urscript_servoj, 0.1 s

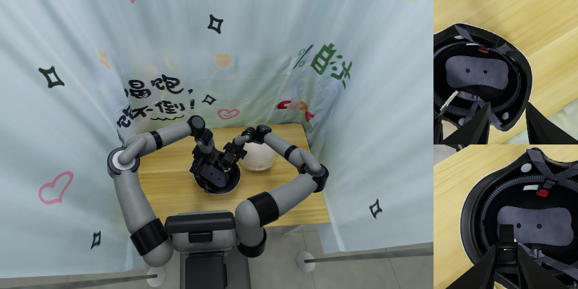R joints -68 59 -73 -100 14 -32 -81, 327 -121 197, -43 33 -84, 56 83 4, 21. L joints -103 23 -88 -93 -6 -60 -74, 319 3 268, -1 23 -97, 50 85 19, 34. Camera -108 -45 1221, 47 -2 -88, -7 -100 -2
servoj([-1.1819, 1.0245, -1.2801, -1.7391, 0.2518, -0.5570, -1.4195]) # right
rq_move(197) # right
servoj([-1.7947, 0.4095, -1.5374, -1.6234, -0.1111, -1.0437, -1.2905]) # left
rq_move(160) # left

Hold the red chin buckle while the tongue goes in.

servoj([-1.1283, 0.9851, -1.2243, -1.6098, 0.3741, -0.5341, -1.4710]) # right
rq_move(255) # right
servoj([-1.6717, 0.3059, -1.5047, -1.4866, -0.1442, -1.2095, -1.2910]) # left
rq_move(157) # left
